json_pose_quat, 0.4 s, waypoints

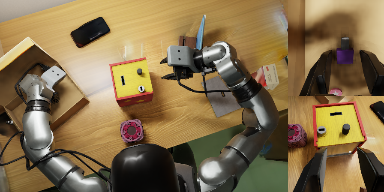R 305 -80 195, 7 78 -62, 100 -10 0, 36. L 318 291 15, 0 -2 -100, -71 -70 2, 34. Camera 97 10 942, 19 -3 -98, -15 -99 0
{"right": {"position": [0.305, -0.080, 0.195], "rotation": [0.293, -0.667, -0.605, -0.322], "gripper": 0.036}, "left": {"position": [0.318, 0.291, 0.015], "rotation": [0.010, 0.922, -0.386, 0.004], "gripper": 0.034}}

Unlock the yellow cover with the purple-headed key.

{"left": {"position": [0.313, 0.301, 0.020], "rotation": [0.049, 0.916, -0.381, 0.117], "gripper": 0.036}}
